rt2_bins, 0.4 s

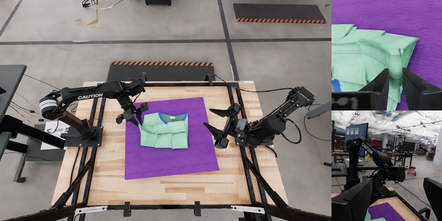R -32 -155 383, 43 89 14, 89 -44 11, 56. L 22 150 161, -60 -43 -67, -33 90 -28, 12. Camera -253 8 928, 42 0 -91, -1 -100 -1

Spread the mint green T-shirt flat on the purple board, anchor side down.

0 128 128 128 128 128 128 79 123 128 143 110 148 149 255
